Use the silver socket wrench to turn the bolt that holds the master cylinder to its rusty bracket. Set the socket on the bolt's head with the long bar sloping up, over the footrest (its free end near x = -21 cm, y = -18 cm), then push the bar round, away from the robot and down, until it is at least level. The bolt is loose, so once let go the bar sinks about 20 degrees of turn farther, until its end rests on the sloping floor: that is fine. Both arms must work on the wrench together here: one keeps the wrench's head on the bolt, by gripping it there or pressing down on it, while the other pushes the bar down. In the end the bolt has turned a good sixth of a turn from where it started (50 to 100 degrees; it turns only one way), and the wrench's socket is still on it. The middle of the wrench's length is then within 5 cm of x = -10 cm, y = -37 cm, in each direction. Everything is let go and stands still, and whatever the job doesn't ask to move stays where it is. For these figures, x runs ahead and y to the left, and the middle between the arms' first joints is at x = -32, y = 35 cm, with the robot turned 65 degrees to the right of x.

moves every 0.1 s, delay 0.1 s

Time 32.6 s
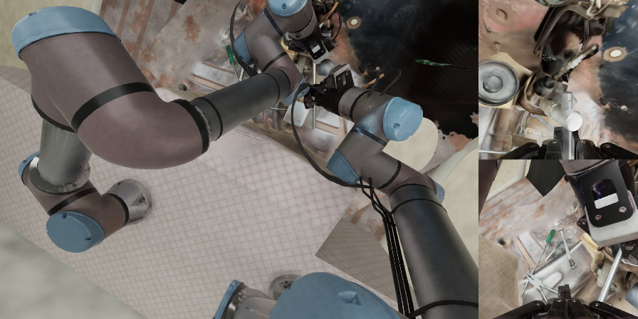C606 R513682271449580531580531552000 L520706303530595487596471506012

L499502503
L499502503
L499502503
L499502502
L499502502
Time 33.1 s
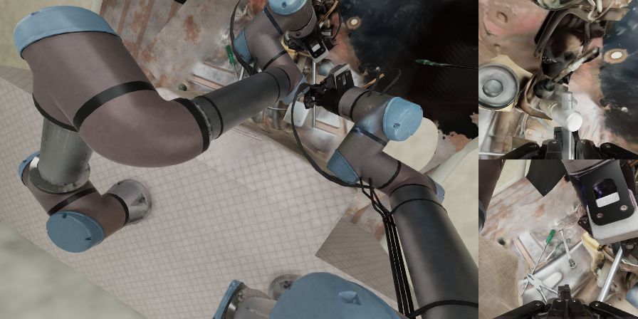C606 R513682271449580531580531552000 L520706304530595487596471506012

L499502502
L498502502
L498502502
L498502502
L498502502
L498502501
L498502501
L498502501
L498502501
L498502501
L498502501
L498502501
L498502501
L498502501
R500504504498501500500 L498501504497499500490
R501508507497501499500 L498501506493497499490
R501513511495502499500 L498501508488496499490
R501516512494502499500 L498501509486496499490
R501513510495502499500 L497501507488496500490
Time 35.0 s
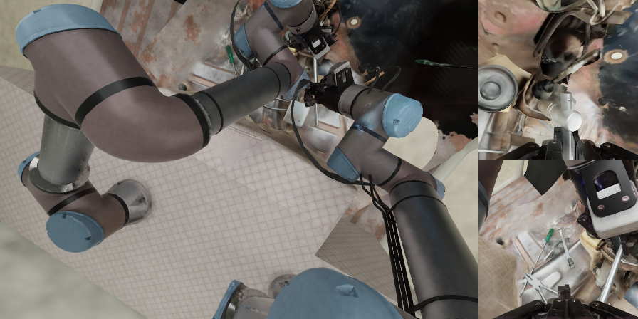C606 R514683272449581530580532550000 L521706305531594483595470509013

R501513510495502500500 L497501507488497500490
R500512509495502500500 L497501506488497500490
R500512509496502500500 L497501506489497500490
R500512509496501500500 L497502505489497500490
R500511508496501500500 L498502504490497500490
